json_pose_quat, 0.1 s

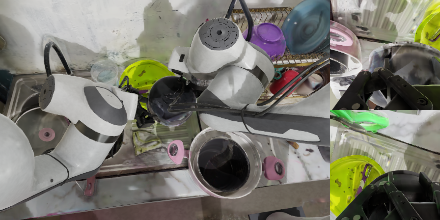R 477 -132 211, 25 -10 -96, -93 -31 -21, 45. L 431 21 190, 22 -61 -76, 94 33 1, 66. Camera 117 53 809, 44 -11 -89, -13 -99 6
{"right": {"position": [0.477, -0.132, 0.211], "rotation": [0.033, -0.798, 0.588, -0.132], "gripper": 0.045}, "left": {"position": [0.431, 0.021, 0.190], "rotation": [0.285, 0.545, 0.764, -0.196], "gripper": 0.066}}

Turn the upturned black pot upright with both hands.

{"right": {"position": [0.472, -0.099, 0.209], "rotation": [0.043, -0.808, 0.577, -0.112], "gripper": 0.044}, "left": {"position": [0.428, -0.005, 0.209], "rotation": [0.286, 0.545, 0.754, -0.230]}}
